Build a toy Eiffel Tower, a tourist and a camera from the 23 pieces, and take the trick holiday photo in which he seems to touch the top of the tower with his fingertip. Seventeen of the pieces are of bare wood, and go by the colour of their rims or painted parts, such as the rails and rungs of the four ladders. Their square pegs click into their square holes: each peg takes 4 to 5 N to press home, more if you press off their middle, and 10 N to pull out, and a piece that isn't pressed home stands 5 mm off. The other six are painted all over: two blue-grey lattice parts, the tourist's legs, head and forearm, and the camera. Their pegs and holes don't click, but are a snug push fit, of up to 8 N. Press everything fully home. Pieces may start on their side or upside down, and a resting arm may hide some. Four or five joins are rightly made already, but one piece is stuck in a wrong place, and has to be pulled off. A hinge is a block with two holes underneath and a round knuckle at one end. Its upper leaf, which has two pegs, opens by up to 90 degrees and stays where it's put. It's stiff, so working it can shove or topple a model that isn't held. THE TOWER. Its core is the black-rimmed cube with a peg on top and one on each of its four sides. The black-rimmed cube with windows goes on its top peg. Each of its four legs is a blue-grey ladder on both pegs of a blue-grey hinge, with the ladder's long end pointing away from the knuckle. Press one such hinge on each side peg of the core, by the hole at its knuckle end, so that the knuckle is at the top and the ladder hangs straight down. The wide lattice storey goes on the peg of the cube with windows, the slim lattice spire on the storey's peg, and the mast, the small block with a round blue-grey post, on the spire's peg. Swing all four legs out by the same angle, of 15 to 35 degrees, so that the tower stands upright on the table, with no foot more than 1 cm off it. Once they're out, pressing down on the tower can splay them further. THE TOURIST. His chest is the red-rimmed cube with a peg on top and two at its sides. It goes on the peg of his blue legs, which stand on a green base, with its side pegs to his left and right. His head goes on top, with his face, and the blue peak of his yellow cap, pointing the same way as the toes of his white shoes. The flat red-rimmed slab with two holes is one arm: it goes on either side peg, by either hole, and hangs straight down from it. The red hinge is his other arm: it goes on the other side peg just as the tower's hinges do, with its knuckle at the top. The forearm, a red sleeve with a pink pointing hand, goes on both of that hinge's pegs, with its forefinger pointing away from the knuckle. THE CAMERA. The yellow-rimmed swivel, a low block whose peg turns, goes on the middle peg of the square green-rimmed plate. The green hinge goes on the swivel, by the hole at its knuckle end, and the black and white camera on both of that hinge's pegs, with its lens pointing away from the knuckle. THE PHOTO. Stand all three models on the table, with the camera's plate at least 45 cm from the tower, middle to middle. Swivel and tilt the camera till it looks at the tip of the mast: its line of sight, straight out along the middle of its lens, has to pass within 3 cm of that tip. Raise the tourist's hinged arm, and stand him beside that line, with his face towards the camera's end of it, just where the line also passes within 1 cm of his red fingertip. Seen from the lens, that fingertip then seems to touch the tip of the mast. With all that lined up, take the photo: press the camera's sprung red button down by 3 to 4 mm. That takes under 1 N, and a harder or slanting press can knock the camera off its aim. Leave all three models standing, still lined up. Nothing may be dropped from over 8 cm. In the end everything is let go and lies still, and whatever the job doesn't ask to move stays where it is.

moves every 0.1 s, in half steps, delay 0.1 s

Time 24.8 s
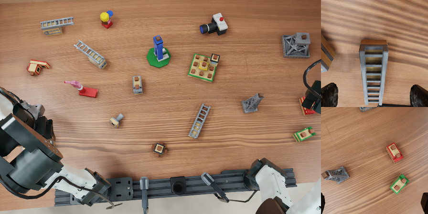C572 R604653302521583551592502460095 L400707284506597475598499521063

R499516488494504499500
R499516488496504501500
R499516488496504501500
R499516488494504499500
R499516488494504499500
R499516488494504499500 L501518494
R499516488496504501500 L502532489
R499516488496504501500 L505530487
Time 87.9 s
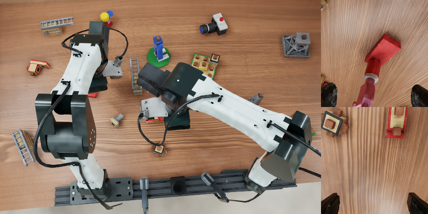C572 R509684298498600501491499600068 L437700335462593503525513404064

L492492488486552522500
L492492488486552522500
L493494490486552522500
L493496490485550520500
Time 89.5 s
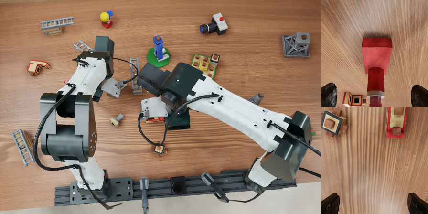C572 R509684298499600501491499600068 L434708333453588508481499402064

L492490496
L492490496
L493490497
L496490498
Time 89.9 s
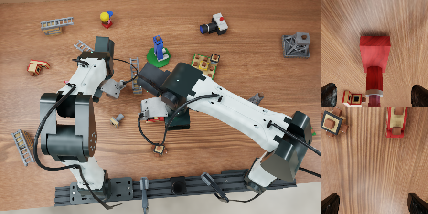C572 R509684298499600501491499600068 L433708332451587508481498402064

L497490499
L500492500
L500492500
L501490502
L501490502
L499490503
L499490503
L499490503
L494508502502500499500
L487526502
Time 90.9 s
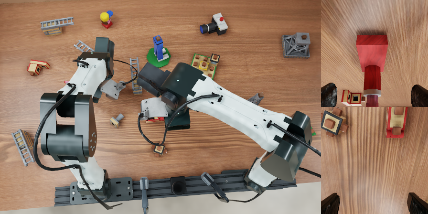C572 R509684298499600501491499600068 L433708332450586508481498402064

L487524499
L488530496
L488536501495500496500
L491536497495500496500
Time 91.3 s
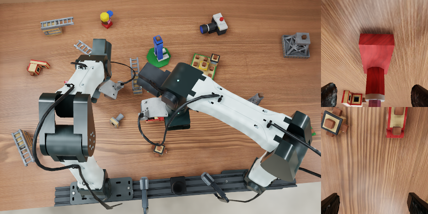C572 R509684298499600501491499600068 L430711334450586511481501402064

L491540494492500496500
L495538496494502495500
L496538498494502495500
L497538495494502495500
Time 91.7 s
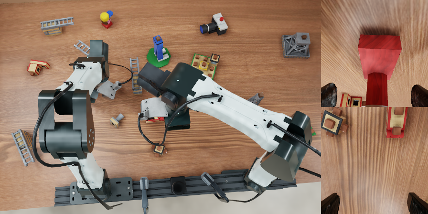C572 R509684298499600501491499600068 L428714334450586511481501402064

L499536496494502495500
L498536494495500493500
L498528494495500496500
L498522494493500497500
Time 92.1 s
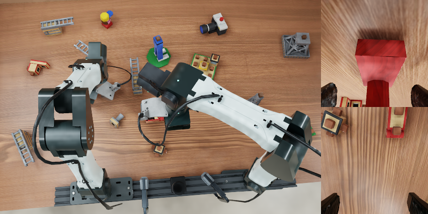C572 R509684298499600501491499600068 L426716334450586511481502402064

L501520497493500497500
L502518496
L501516497
L502514499
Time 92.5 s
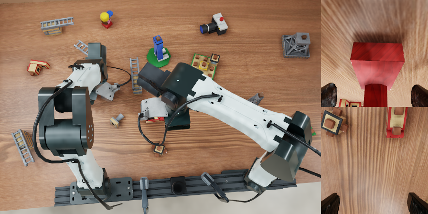C572 R509684298499600501491499600068 L426717334450586511481501402064

L502514499
L502514499
L502514499
L502514499
L503510501
L504504502
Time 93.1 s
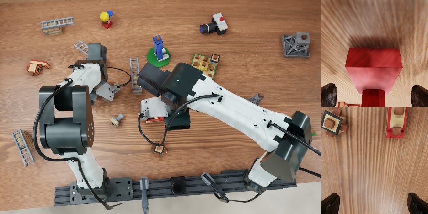C572 R509684298499600501491499600068 L426718333450586509481499402064

L503500505
L503500505
L503500505
L503500505
L503500505
L503500505
L503500505
L502498506
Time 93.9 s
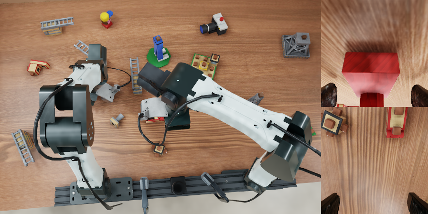C572 R509684298499600501491499600068 L426719333451587508481499402064

L502498506
L501498504
hold
hold
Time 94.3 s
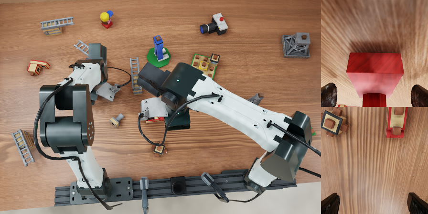C572 R509684298499600501491499600068 L427719334451587509481499402064

L500498500503500501460
L500498500502500499460
L500498500502500499473
L500498500501500502485
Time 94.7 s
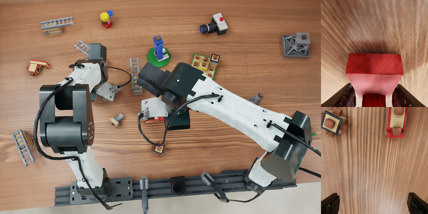C572 R509684298499600501491499600068 L427719334451587509481499402031

L500498500501500502486
L500498500501500502486
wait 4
R512498492 L500474507504500499490
R522494482502500503500 L499450513506500498490
R538486471506500508500 L507424510509500499490
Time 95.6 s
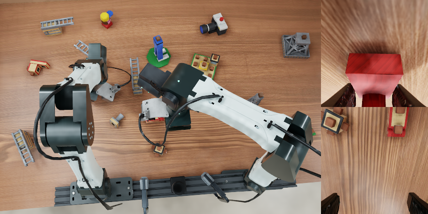C572 R512684297499600501491499600068 L427718333451587507481497402031

R547480465508500512500 L514406510513500498490
R550476463509500513500 L530416487512498496490
R549478461506500513500 L543440463511496495490
R548482460505500511500 L552462445507494493490
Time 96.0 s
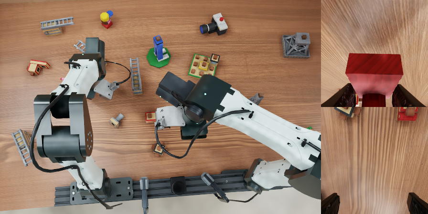C572 R523680289492600506491494599068 L430706330452587509481499402031

R551482457505500511500 L561474433504492492490
R556482454508500512500 L564478434503490491490
R552482456507500510500 L563478444506488491490
R546484461504500509500 L566476447508484490490
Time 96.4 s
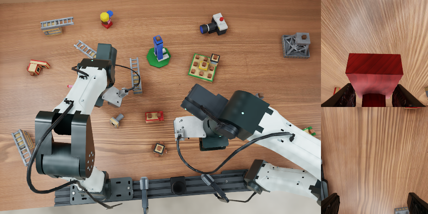C572 R532676283485598510491489599068 L439702321454588507482498402031

R541488464503502508500 L570478447506484491490
R537492465502502506500 L570480449508482490490
R529492472502502506500 L573482454509482492490
R521494478501502504500 L577482456507480493490
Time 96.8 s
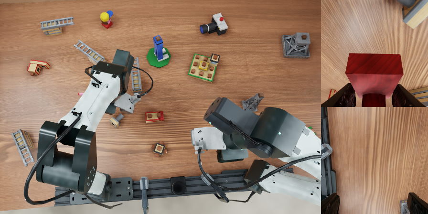C572 R539673277480597513492485598068 L450699313456590505486498401031

R516496481499502503500 L578484461507480493490
R508500490 L582482475510476493490
R499500496 L587482481511476495490
R494502499497502499500 L585488482508476494490
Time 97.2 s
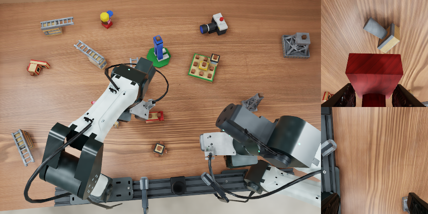C572 R542672275478596515492483598068 L463696307456590503491498400031

R494502499 L585496485508476497490
R494502499 L587498488506476498490
R494502499 L588500490506476498490
R494502499 L583506501507476500490
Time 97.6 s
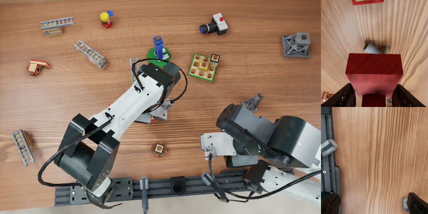C572 R542672275478596514492483598068 L477696305455589500498499400031

R494502499 L576510508507478500490
R496502501 L565512513506480501490
R496502501 L549508507504484502490
L529516504503488501490
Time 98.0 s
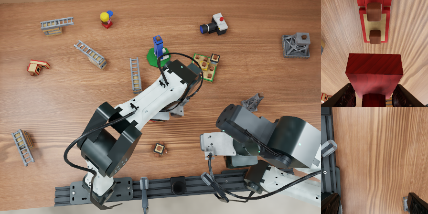C572 R542672275478596514493484598068 L487698308453588499505501400031

L517522500502492499490
L512526499502494499490
L509524499
L507524495
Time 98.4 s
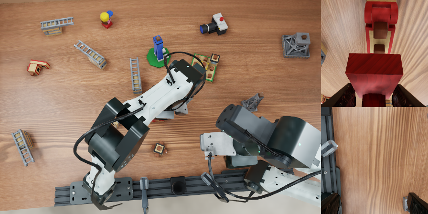C572 R542672275478596514493484598068 L489700309453588499508503400031

L504522492
L500522490
L499524488
L498526487
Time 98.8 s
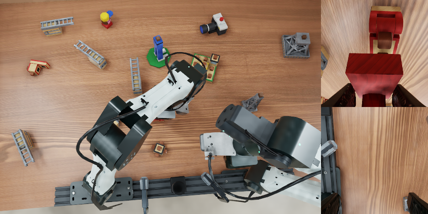C572 R542672275478596514493484598068 L490702310454589500508504400031

L497522485
L497516485
L498512487
L498512487
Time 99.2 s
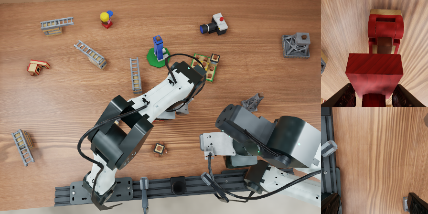C572 R542672275478596514493484598068 L490704309454589499508503400031

L498512487
L498512487
L498512487
L498512487
L499508491
L498506494
L499502498
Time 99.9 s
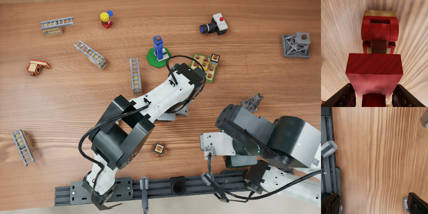C572 R542672275478596514493484598068 L490705308453588498509502400031

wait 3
L497504499
L497508499498500504490
L494512499496500505490
L494514499496500505490
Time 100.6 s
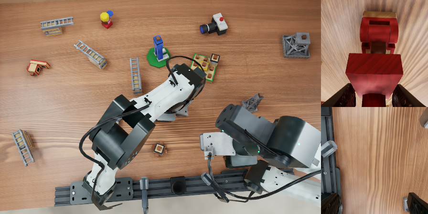C572 R542672275478596514493484598068 L490706308452588497509501400031

L496512501496502505490
L496510501
L496512501497502507490
L496512501497502507490
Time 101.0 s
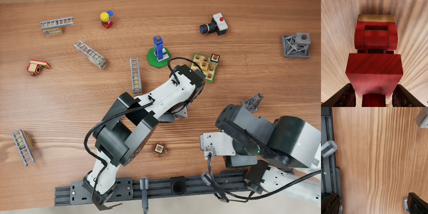C572 R542672275478596514493484598068 L489708308450587495509500400031

L497508502
L499504503501502502490
L502498503
L501496502
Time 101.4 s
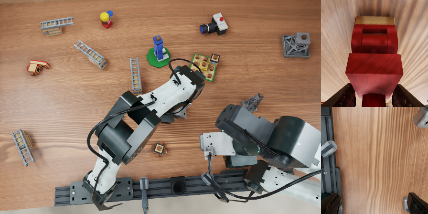C572 R542672275478596514493484598068 L489709307449586494508498400031

L499496503
L499496503
L499496503
L499496503
L501496502
L499496503
L499496503
L499496503
L499496503
L499496503
L499496503
L504512502499498496490
L508528502499496491490
L513536501499494488490
L515540497496496488490
L519550496495496486490
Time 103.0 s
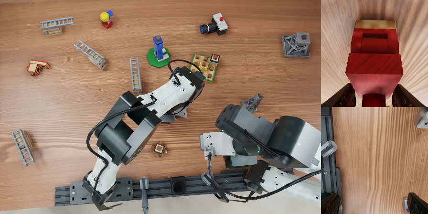C572 R542672275478596514493484598068 L489711308450587497508501400031

L525558497494494485490
L525558497493494486490
L524558496491494487490
L514538495493496493490
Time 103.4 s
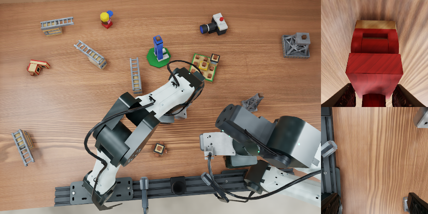C572 R542672275478596514493484598068 L489711308451587497508501400031

L502518496494496499490
L498508497494498502490
L493500497495498503490
L496500498
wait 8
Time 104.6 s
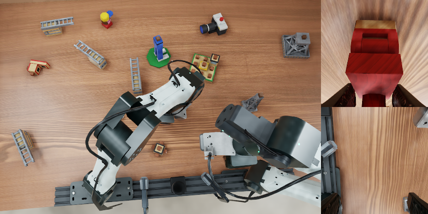C572 R542672275478596514493484598068 L489711308450586496508500400031

hold
hold
L499484503
L499468503503500501490
L493444505502502499490
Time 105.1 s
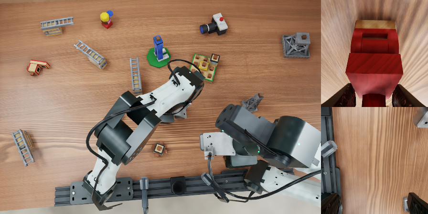C572 R542672275478596514493484598068 L488709307449586493509497400031

L490426510
L465430512505502494490
L443438513508504487490
L435450508506506488490
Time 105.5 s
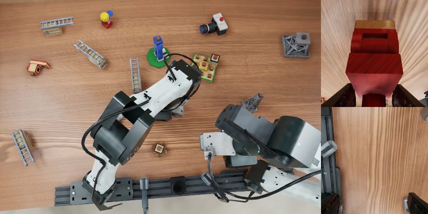C572 R542672275478596514493484598068 L482701308451587491513497401031

L425460504504508492490
L420468504503512493490
L424470506504512495490
L420470507505514497490
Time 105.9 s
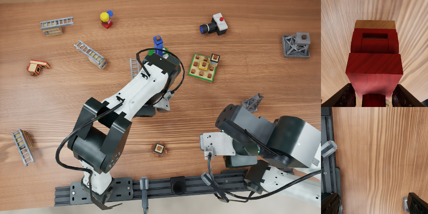C572 R542672275478596514493484598068 L471699309456589490514496401031

L417472506506514498490
L416474505504514499490
L413476504506514501490
L412478503507514503490
